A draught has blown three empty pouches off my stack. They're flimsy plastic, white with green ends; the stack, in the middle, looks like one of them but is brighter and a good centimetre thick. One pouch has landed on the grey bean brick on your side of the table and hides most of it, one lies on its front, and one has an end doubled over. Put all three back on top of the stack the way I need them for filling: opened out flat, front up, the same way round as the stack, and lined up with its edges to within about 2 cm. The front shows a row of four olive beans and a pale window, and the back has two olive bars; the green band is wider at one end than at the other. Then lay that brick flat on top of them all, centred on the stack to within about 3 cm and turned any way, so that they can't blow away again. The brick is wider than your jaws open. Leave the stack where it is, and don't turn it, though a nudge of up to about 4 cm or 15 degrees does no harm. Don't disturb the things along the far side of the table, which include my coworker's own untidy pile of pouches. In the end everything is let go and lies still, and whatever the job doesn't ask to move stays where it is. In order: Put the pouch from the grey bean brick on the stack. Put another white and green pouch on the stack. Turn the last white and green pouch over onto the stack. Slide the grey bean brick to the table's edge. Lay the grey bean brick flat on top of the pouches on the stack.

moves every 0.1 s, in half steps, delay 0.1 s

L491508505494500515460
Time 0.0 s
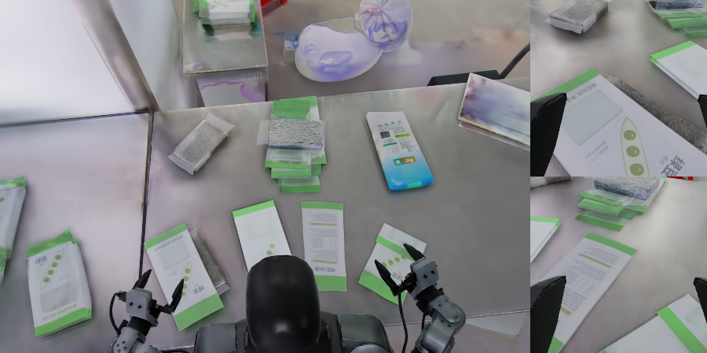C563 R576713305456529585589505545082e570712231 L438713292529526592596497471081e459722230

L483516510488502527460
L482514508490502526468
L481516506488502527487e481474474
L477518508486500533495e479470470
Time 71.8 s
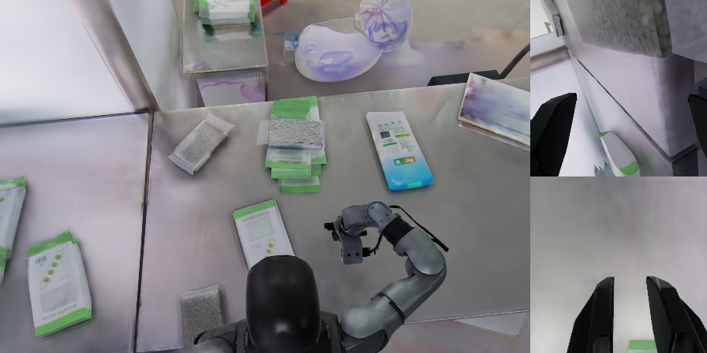C563 R549733321496600505400496494019e580676290 L440743246494543590479588457069e436684225

L510508481506486490500
L508506482506488490500e524500466
L508506482505488488500e527500467
L508506482505490488500
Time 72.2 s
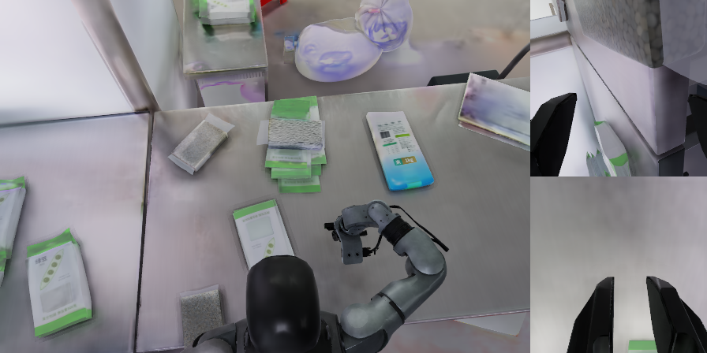C563 R549733321496600505400496494019e580676290 L441745245488537592487591461069e439685221

L507508484506490490500
L509508483506488490500
L509506483502490492500
L508506482502490492500e528502473
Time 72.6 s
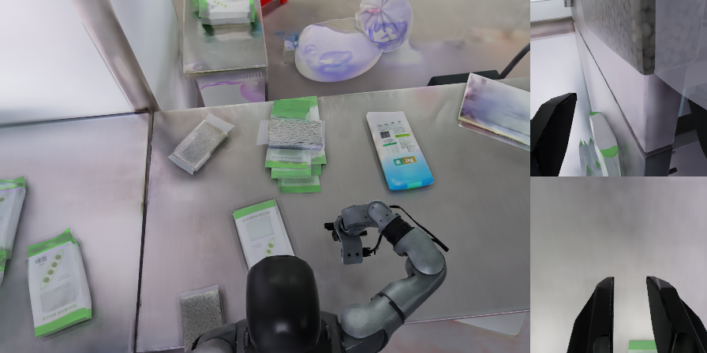C563 R549733321496600505400496494019e580676290 L441746245484532593495594467069e443687217

L509508479503488489500e534502470
L510508481506488490500
L507508484506490490500
L507506484502492492500
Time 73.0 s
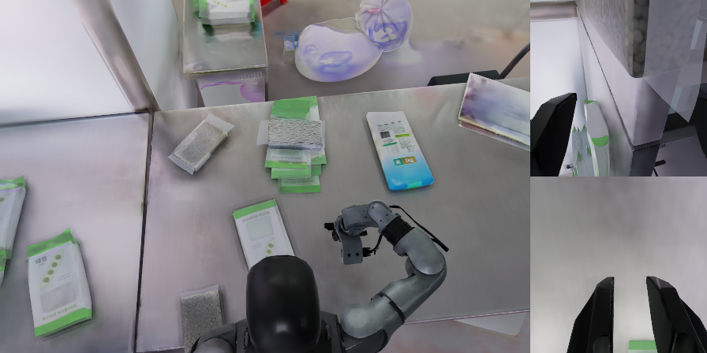C563 R549733321496600505400496494019e580676290 L442747243478528593503596472069e447689213

L507504484499496494500e519498485
L507502484e516494487
L508502486
L505500488494502501500
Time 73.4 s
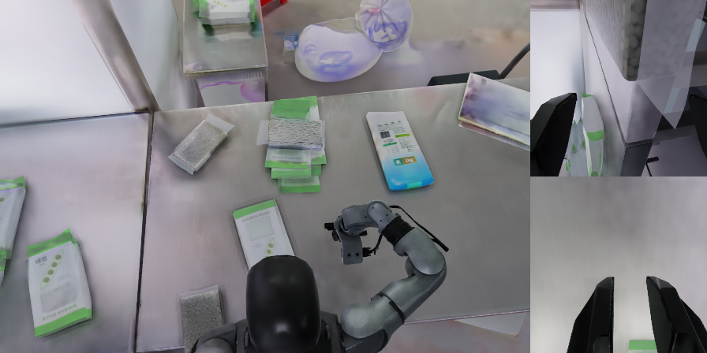C563 R549733321496600505400496494019e580676290 L442747243475526593508597475069e449690212

L506502485494502501500
L505500488
L503500494
L503500496
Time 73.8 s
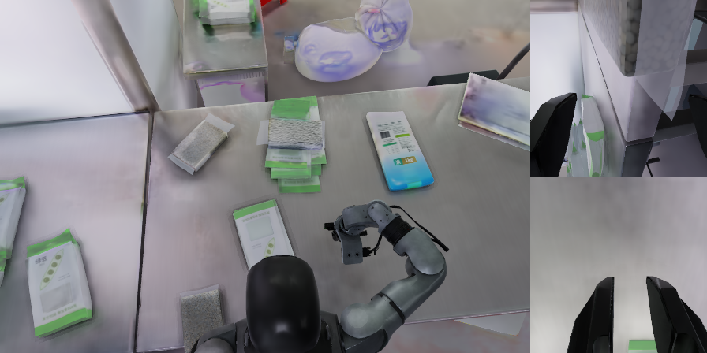C563 R549733321496600505400496494019e580676290 L442747242476527593506596474069e449690212

hold
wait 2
L511502503
L523502508503500501500
L530502513504502500500
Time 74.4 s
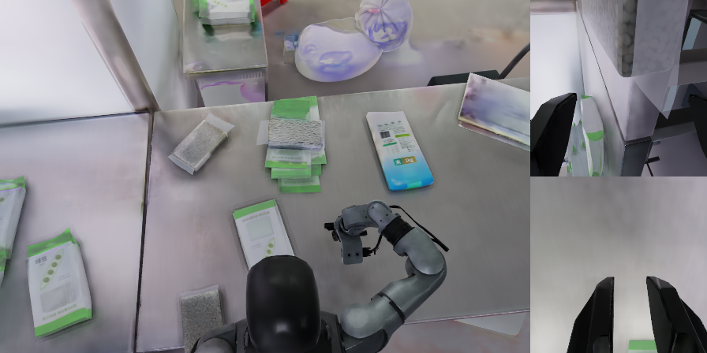C563 R549733321496600505400496494019e580676290 L443748242476528593506596473069e450690211

L531502515507502501500
L530502517507502501500e533506482
L530502517507502501500e538504481
L523500517505504502500
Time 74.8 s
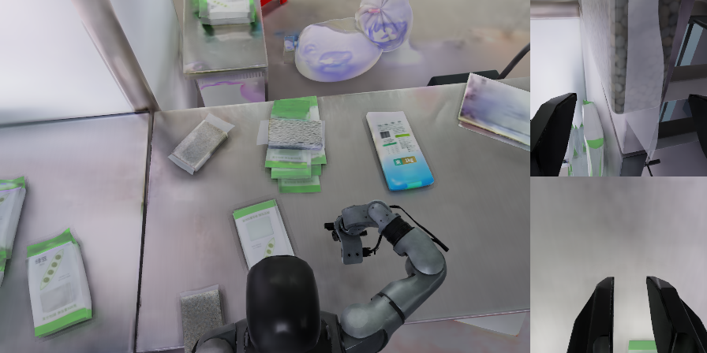C563 R549733321496600505400496494019e580676290 L449748243476526594506597475069e454691209

L519500517505504502500
L518500515
L517500514505502502500
L515500515505502502500
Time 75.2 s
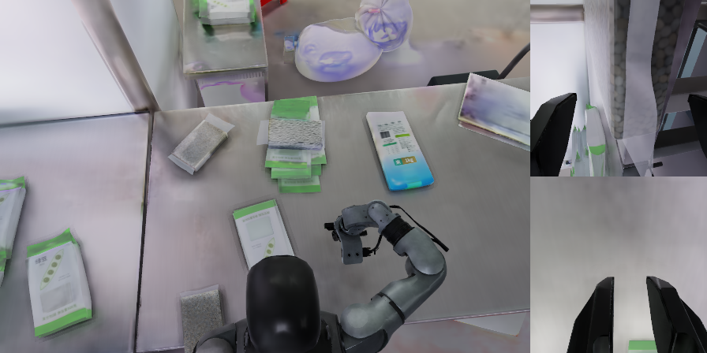C563 R549733321496600505400496494019e580676290 L452749245476524594505597477069e457691207

L516500512e525506491
L514500508504502500500e525502491
L510498510
L508500510504502503500
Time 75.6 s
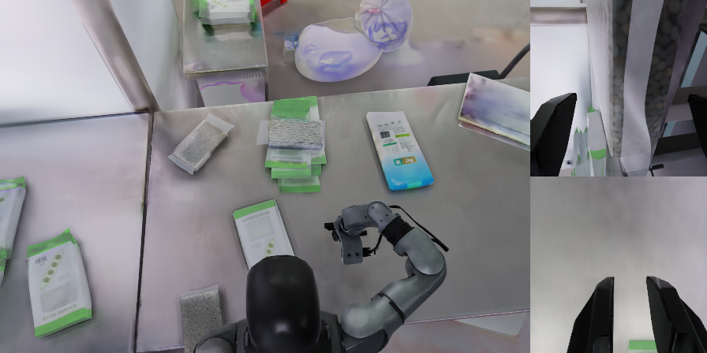C563 R549733321496600505400496494019e580676290 L456749247477522595505598479069e461692206

L508500510
L508498510505500502500
L509498511
L509498511
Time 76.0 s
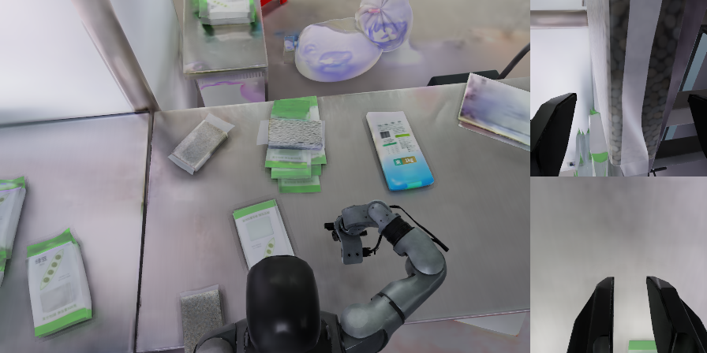C563 R549733321496600505400496494019e580676290 L457749247477521595504598479069e462693206

L508498510e519504496
L510500510504500500500e520506496
L508498510
L507500508504502503500
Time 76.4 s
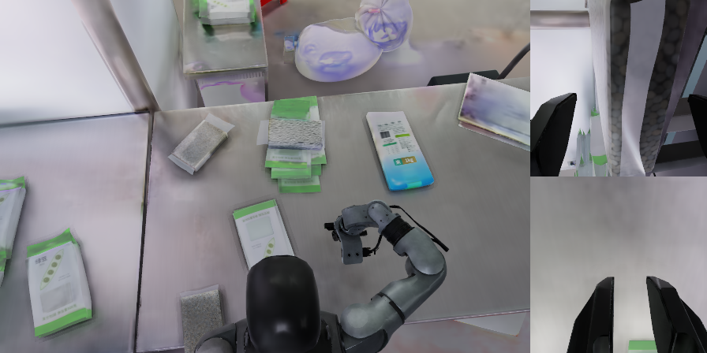C563 R549733321496600505400496494019e580676290 L459749249477519595505598481069e465693205

L508500510
L507498508505500502500
L503498505504502500460
L501498506504500500460
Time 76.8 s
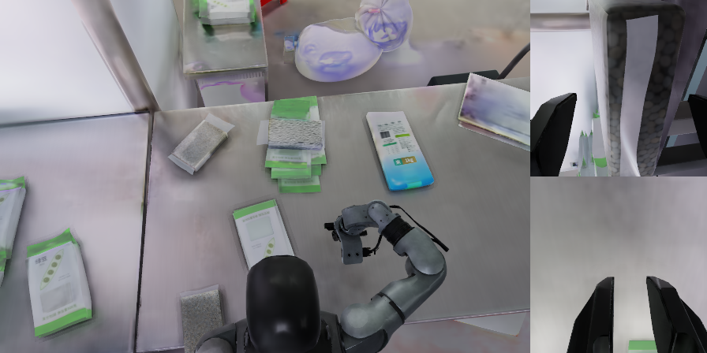C563 R549733321496600505400496494019e580676290 L460749249477518596504598482062e466694205

L498498505503500501460
L500502504500500500463
L500504504500500500464
L499504503500500500464
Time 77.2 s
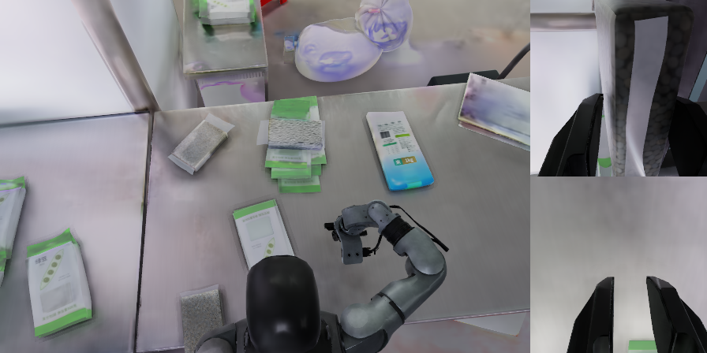C563 R549733321496600505400496494019e580676290 L460748250477516596503599485036e466694205

L499504503499500498464
L500502500
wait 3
L498490501
L499478503500502500490
